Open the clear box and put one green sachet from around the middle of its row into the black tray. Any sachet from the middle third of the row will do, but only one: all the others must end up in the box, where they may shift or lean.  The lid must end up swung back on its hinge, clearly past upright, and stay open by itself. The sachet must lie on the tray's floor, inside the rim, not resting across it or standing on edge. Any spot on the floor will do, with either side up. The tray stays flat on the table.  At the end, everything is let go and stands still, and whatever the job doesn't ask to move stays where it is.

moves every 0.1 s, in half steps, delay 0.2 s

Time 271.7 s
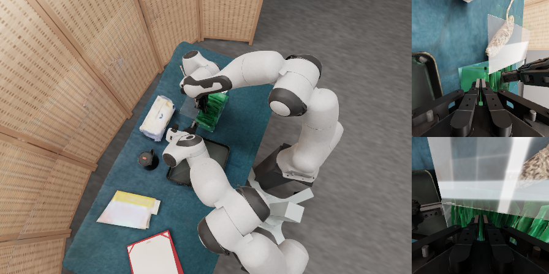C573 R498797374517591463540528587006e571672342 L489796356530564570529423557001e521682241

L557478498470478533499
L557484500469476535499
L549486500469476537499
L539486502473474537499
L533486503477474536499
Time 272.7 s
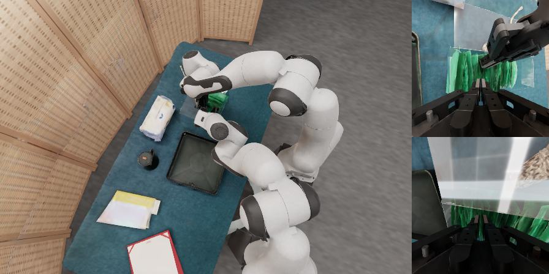C573 R498797374517591463540528587006e571672342 L507788364490585552537455581001e552675249

L498518521499492504499
L494518522499494504499
L495514524
L499512525
L504512526
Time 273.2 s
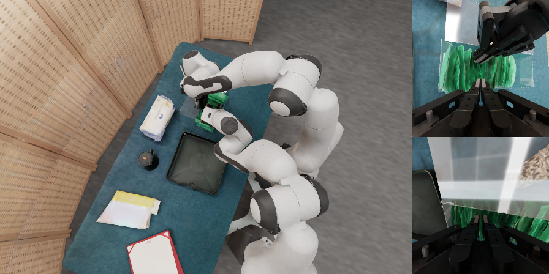C573 R498797374517591463540528587006e571672342 L511789367485585550536458583001e559677252

L505514525
L505514523
L503514522
L499512516
L497510513
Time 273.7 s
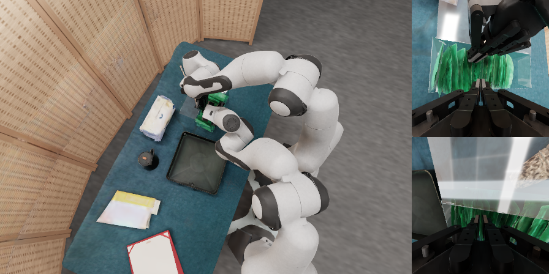C573 R498797374517591463540528587006e571672342 L512790370484585550536458583001e560679254

L494508510
L493508506
L495508505
L497508505
L497508505
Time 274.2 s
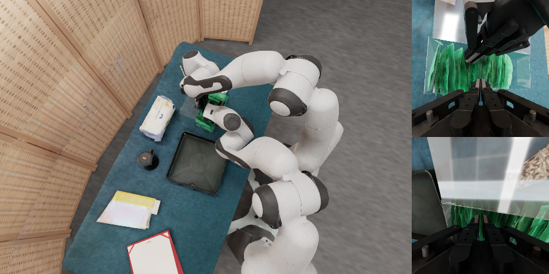C573 R498797374517591463540528587006e571672342 L512790371484585550536458583001e561680255

L497506505
L498502502
hold
hold
hold
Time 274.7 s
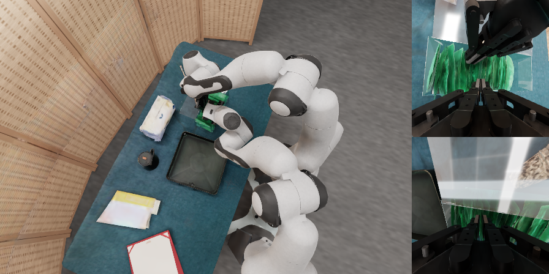C573 R498797374517591463540528587006e571672342 L512792372483585550535458584001e561681256

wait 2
L498508500
L497516503
L497516503
L495518505
L493520508
L493514508
L495514507
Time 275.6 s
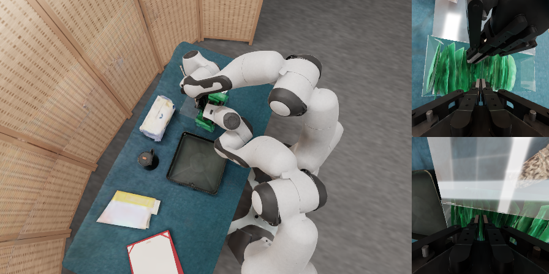C573 R499797374517591463540528587006e571672342 L512794372483586549535459584001e561682257

L497514507
L497516507
L497516507
L495512505
L495510505
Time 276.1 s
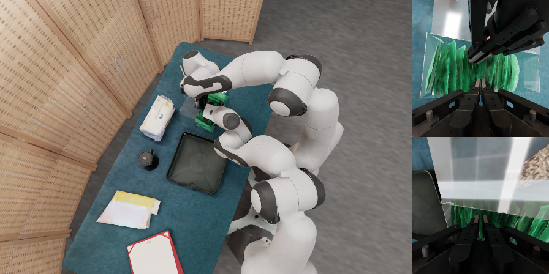C573 R499797374517591463540528587006e571672342 L512796372484586548535460584001e561683258

L495510503
L495510503
L495510503
L495510503
L494510501
L496510499
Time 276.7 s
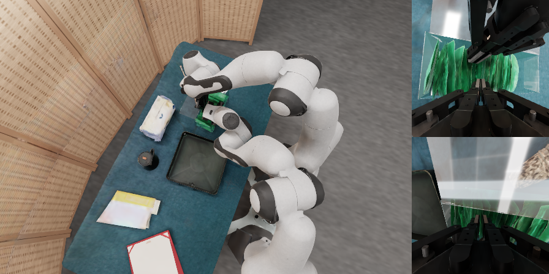C573 R499797374517591463540528587006e571672342 L512796373484586549535459584001e560684258

L495508497
L495508497
L495508497
L495508497
L495500497
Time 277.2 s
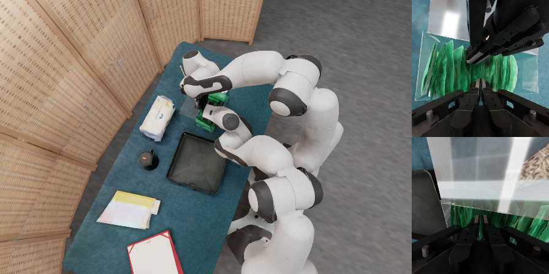C573 R499797374517591463540528587006e571672342 L512796373484585550535458584001e559684258

L496494499
L496488499
L498482498
L495478495
L494474493
L494476489
L495478487
L499480488
L501482487
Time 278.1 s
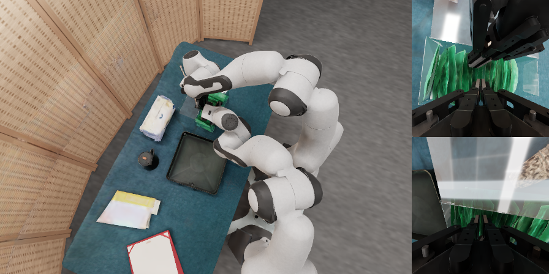C573 R499797374517591463540528587006e571672342 L510796373483585550534458584001e559684258

L503486487
L505486487
L508486488
L508486488
L510486488
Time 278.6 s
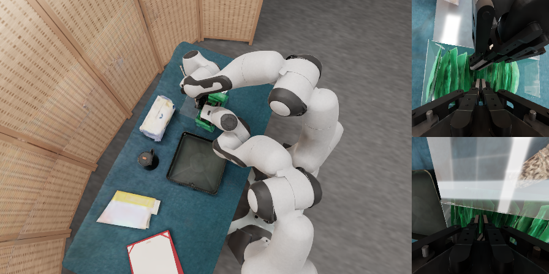C573 R499797374517591463540528587006e571672342 L509796373483585550535458584001e559684258

L510486488
L510484488
L510484490
L508484490
L509488492
L507492492
L505498495
L503502497
hold
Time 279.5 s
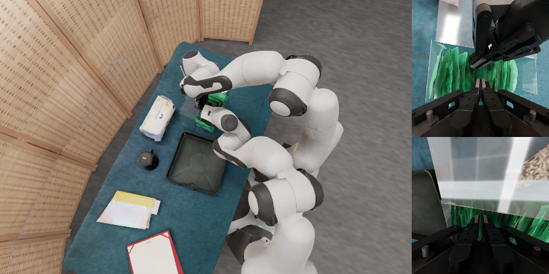C573 R499797374517591463540528587006e571672342 L509794371483585550535458584001e559682257

L500504502
L499502504
L499502504
L497502503
L497500503
L497500503
L497500503
L497500503
L497500503
L497502505
L499502504
L499502504
L499502504
L499502504
R500502500 L499502504
R500504500 L498502502
R500506500
R500506500
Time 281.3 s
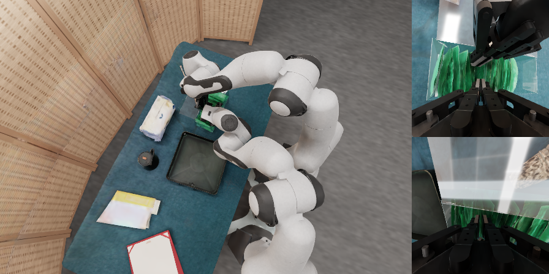C573 R498797374517591463540528587006e571672342 L510794371484585550535458584001e559682256

R500506500
R500506500
R500506500
R500506500
R500506500
R500504500
R500504500
R500504500
R500504500
R500504500
R500504500
R500504500
R500504500
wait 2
L500502500
L500504498
L500506498
L500508498
L500508498
L500508498
L500506498
L500506500
L500504500
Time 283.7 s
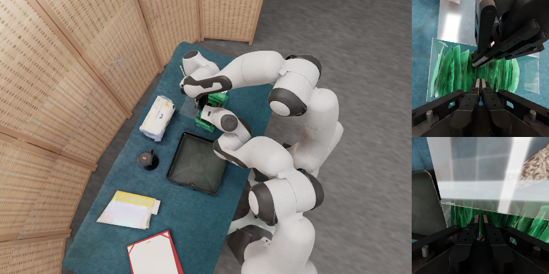C573 R499797374517591463540528587006e570672342 L510795371484585549535458584001e559682257

hold
hold
hold
hold
hold
hold
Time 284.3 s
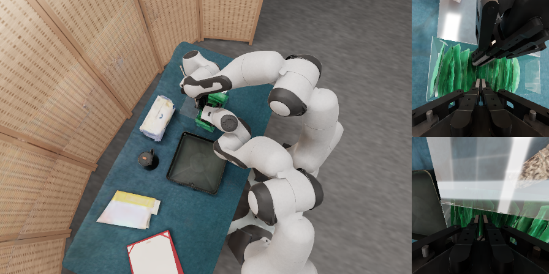C573 R499797374517591463540528587006e570672342 L510796371484585549535458584001e559682257

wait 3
L500502498
hold
L500504498
L500506498
L500504498
L500504498
L500504498
L500504498
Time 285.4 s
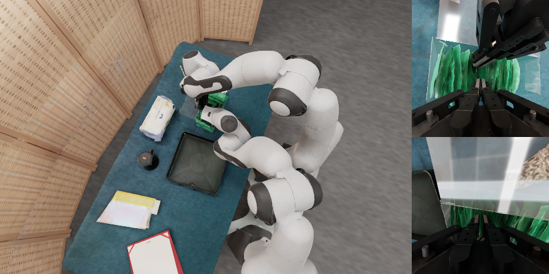C573 R499797374517591463540528587006e570672342 L510796371483585550535458584001e558683257

L500504498
L500504498
L500504498
L500504498
L500504498
L500504498
L500504498
L500504498
L500504498
L500504498
L500504498
R500498500 L500504498
R500494500 L500504498
R500492502
R500488502
R500486502
R501486504
R501486506500500500506
R500486510500500500506
R500486510 L500504498
R500488510 L500502498
R500486510
R500486510
R500486510
R500486510
R500488508
R501490504
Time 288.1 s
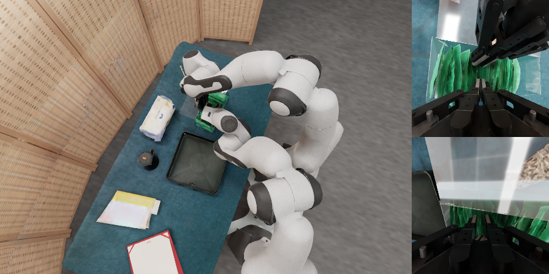C573 R498797374517591463540527587012e570672342 L510796371483585550535458584001e558683257

R504492499
R503494497
R503496497
R504498499
hold
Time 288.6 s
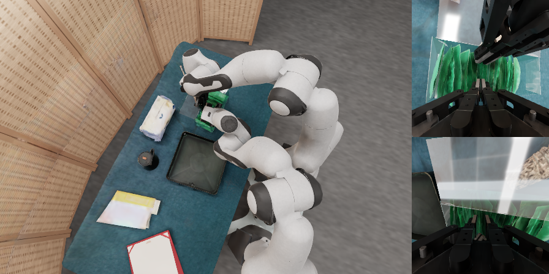C573 R498796375517591463540528587012e571672342 L510796371483585550535458584001e558683257

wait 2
R502502502
R502506502
R502508500
R502512500
R502514498
R500518498
R499518496
R497518497
R497516497
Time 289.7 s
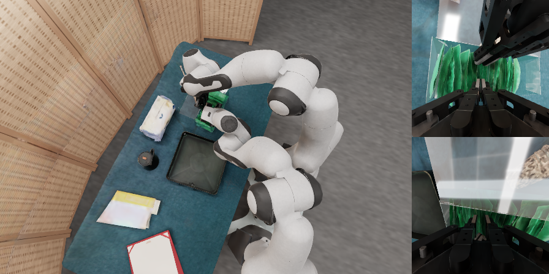C573 R499796375518591463540528587012e570672342 L510796371483585550535458584001e558683257

R496514499
R496514499
R496514499
R496514499
R496514499
R496514499
R496514499
R496512499
R495512497
R495512497
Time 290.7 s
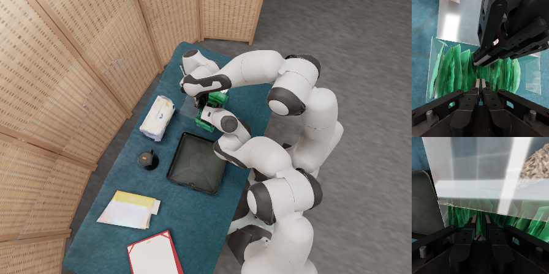C573 R499797375518591463540528587012e570673343 L510796371483585550535458584001e558683257

R498504498
R498498500
R500494500
R500492502 L499502496
R498488502
R498488500 L497500497
R498488500 L497500495
R498486498 L496500493
R496486499 L496500491
R495486497 L496498491
R495486497 L496498489
R497486497 L496498489
R498486498 L495498487
R498486498 L495498487
R498486498 L495498487
R498486498 L495498487
R498486500 L496498489
R500488500 L497498488
R502490502 L497498488
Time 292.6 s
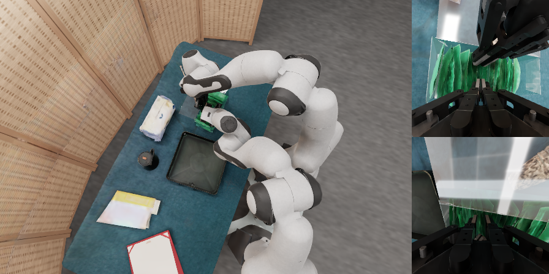C573 R498797374518591463539528588012e570672342 L509796371483585550535458583001e558683257

R504494499 L497498488
R504498499 L497498488
R505500497 L497498488
R505502497 L497498488
R505502497 L497498488
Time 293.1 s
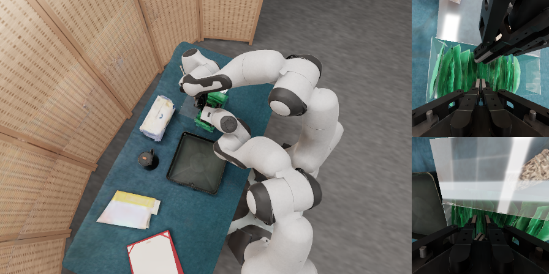C573 R497795375517592464539528588012e571672342 L509796371483585550535458583001e558683257

R504500499 L497498488
L497498488
L497498488
L497498488
L497496486
L495496487
L495494485
L495494485
L494494483
L496494482
L497494484
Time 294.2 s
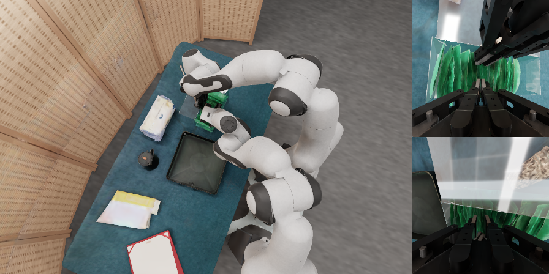C573 R498795375517592464540527587012e571672342 L509796371483585550535458583001e557683257

L499494484
L501494484
L501494484
L501494484
L501494484
L501494484
L501494485
R498500498 L501494485
R496500499 L501494485
R493502497 L501494485
R493502497 L501494485
R493504497 L501494485
R493506497 L501494485
R493508497 L501494485
R493510497 L501494485
R493512497 L501494485
R493514495 L501494485
R493516495 L501494485
R493516495 L501494485
R491516498 L501494485
R492514500 L501494485
R490514500 L501494485
R490514500 L501494485
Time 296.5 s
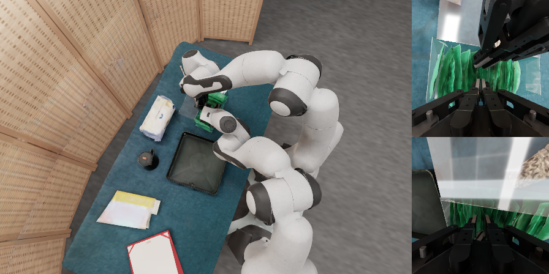C573 R498796374518591463540528587012e571672342 L508796371483585550535458583001e557683257

R490514500 L501494485
R490514500 L501494485
R490510502 L501494485
R491508504 L501494485
R491504504 L501494485
R491504504 L501494485
R491504504 L501494485
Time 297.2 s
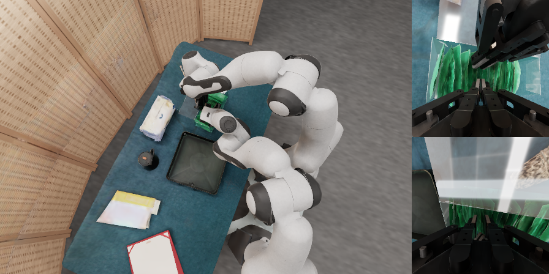C573 R498797373518591463540528588012e570672342 L508796371483585550535458584001e557683257

R492506502 L501494485
R496506499 L501494485
R500504498 L501494485
L501494485
R501502496 L503494485
R501502496 L503494485
